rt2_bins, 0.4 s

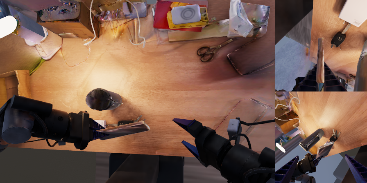R 224 -215 201, 37 66 -65, -69 -26 -67, 103. L 202 36 130, -23 -60 -77, 87 22 -44, 10. Camera 302 -195 849, 6 17 -98, 2 -99 -17

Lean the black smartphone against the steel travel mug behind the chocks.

0 128 128 128 128 128 128 1 146 154 110 129 112 104 255
